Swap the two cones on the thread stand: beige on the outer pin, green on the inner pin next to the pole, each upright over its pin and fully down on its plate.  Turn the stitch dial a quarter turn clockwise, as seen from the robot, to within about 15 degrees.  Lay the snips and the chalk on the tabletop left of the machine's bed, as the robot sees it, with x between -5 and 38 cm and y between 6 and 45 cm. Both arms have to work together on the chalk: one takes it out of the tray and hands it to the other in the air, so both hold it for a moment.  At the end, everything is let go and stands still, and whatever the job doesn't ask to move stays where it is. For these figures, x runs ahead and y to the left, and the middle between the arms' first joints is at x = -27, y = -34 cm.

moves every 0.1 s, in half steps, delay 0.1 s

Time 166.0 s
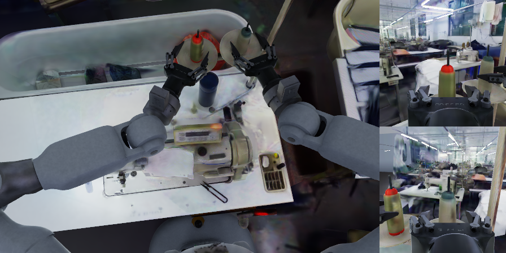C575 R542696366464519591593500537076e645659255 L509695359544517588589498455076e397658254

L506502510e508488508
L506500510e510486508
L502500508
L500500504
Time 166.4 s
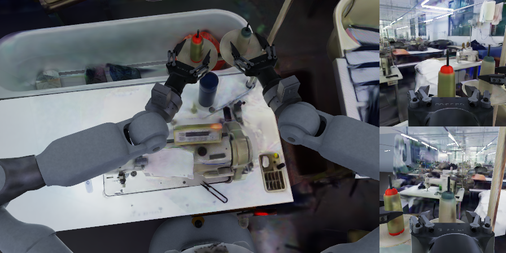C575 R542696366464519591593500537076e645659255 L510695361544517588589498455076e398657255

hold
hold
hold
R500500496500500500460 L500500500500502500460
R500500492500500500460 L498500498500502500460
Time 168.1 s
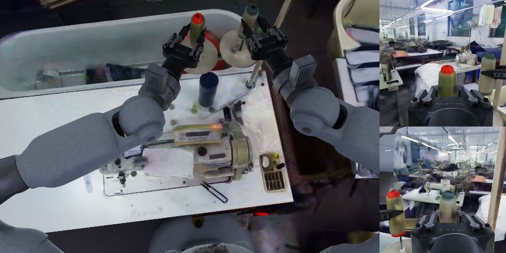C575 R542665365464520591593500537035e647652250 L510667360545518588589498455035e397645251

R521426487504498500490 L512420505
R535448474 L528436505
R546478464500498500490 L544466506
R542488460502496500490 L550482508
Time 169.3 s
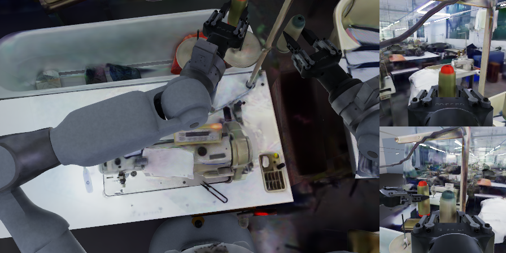C575 R562655346457519588590501544035e658664220 L534655364545517588589498455035e416637265

R513494489 L526498505
R510494490502498498490 L526498503
R510496492 L518496505
R512496497 L514496505
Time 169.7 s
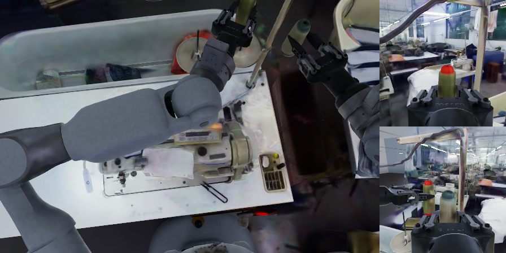C575 R564655343456519588589500545035e658667216 L539655364545517588589498455035e420637267

R508496498 L512498503
R504494500 L512498503
R502496500 L512498503
R502496500 L512498503
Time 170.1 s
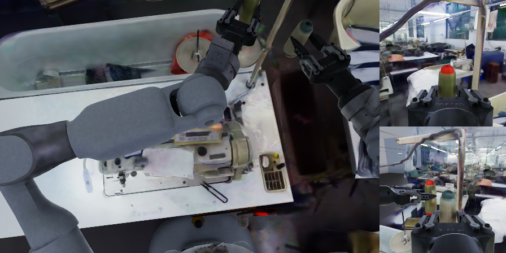C575 R566655343456519588589500545035e658667215 L541655365545517588589498455035e422637268

L510498500
L506498500
L504498500
hold
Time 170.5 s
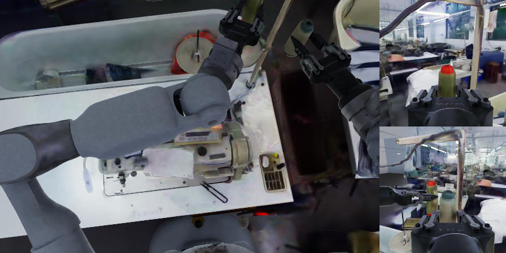C575 R566655343456519588589500545035e658667215 L543655365545517588589498455035e423637269

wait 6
L500518500
L500538500
L498558498
L498562498
L498562498
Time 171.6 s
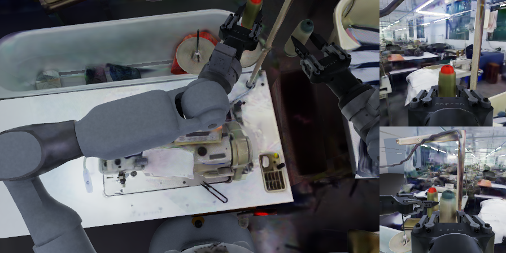C575 R566655343456519588589500545035e658667215 L543662365545516588589498455035e424641270

L498560500
L498560498
L500562498
L500562498
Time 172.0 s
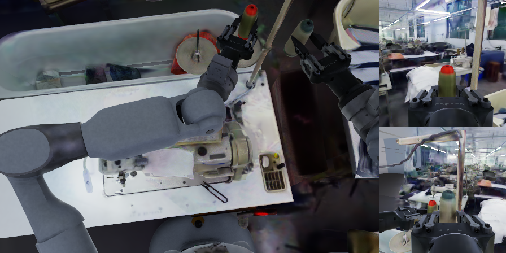C575 R566655343456519588589500545035e658667215 L542673365545516588589498455035e424646272

L500562498
L500558498
L500550496
L498536498
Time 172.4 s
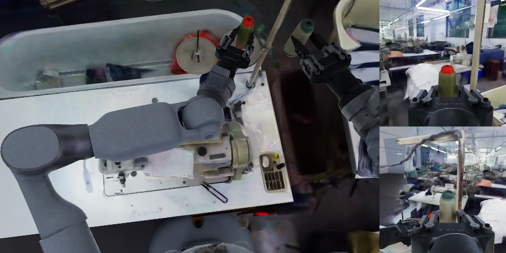C575 R566655343456519588589500545035e658667215 L542685365545517588589498455035e424651273

L500530500
L500526500
L498524500
L500518500
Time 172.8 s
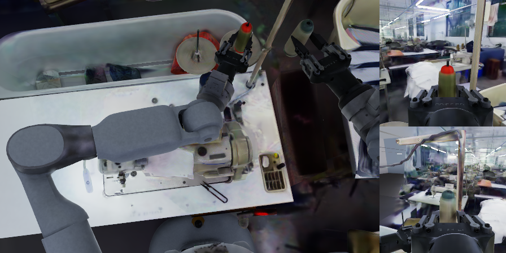C575 R566655343456519588589500545035e658667215 L542690365545517588589498455035e425653274

L500516500
L500514500
L498514500
L498516500
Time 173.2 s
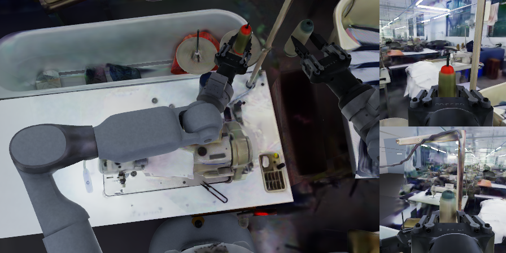C575 R566655343456519588589500545035e658667215 L543692365545517588589498455035e425654274

L498514500
L500510500
L500504498
hold
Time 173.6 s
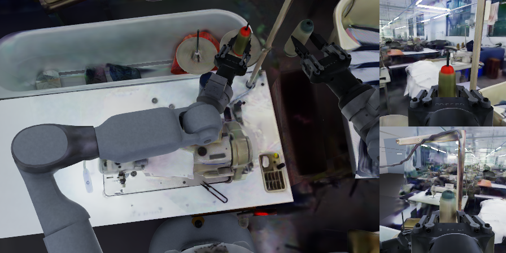C575 R566655343456519588589500545035e658667215 L542694365545517588589498455035e425655275

hold
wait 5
L500500502500500500521
L500500502500500500521
L500500500500500500518
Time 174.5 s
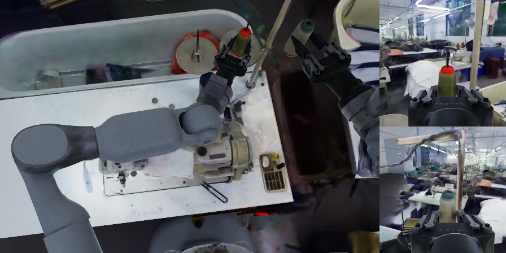C575 R566655343456519588589500545035e658667215 L542694365545517588589498455043e425655275

L500500500500500500506
hold
hold
hold
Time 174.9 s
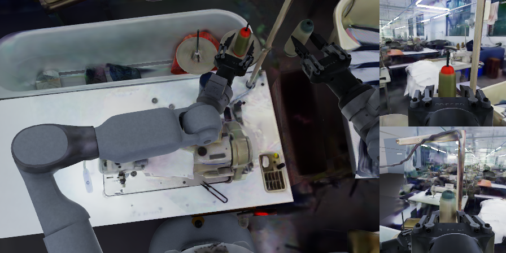C575 R566655343456519588589500545035e658666216 L542694365545517588589498455054e424655274

hold
R482500505 L493496484
R462500510 L484494465
R441504513498496500490 L482492449
R439508515498494500490 L483494443502504502500
R441508517 L487498441504508502500
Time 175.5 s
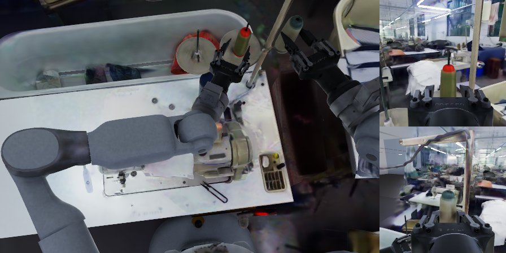C575 R557654346455518588589500545035e657662223 L538692357545516588589499454054e420654271

R443508517 L487502441502508502500
R441508517498496500490 L491508440504512502500
R441508517 L493506438506514502500
R443508517498496500490 L495518440504516504500
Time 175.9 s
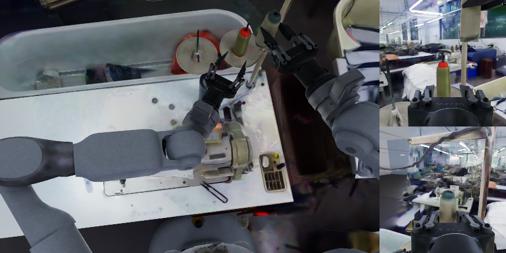C575 R547654349454518587589500546035e654657233 L536693347550514585586501449054e413653267

R441508517 L501514438508520504500
R445508520 L499520442508520504500
R443508517498496498490 L501524442508520504500
R441508517 L503522442508522504500
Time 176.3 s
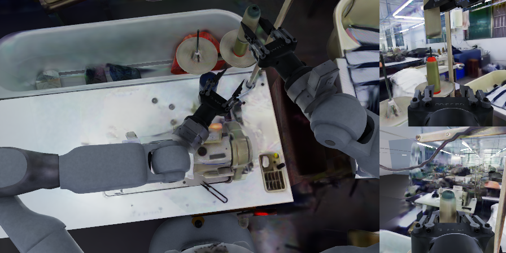C575 R535654352452519586587500549035e649651245 L535696334563510577577509437054e405654261

R445506520498498500490 L501524442508522504500
R441506517498496500490 L498522444508520504500
R443504517 L500524444508520506500
R443504517500496500490 L500524444508522506500
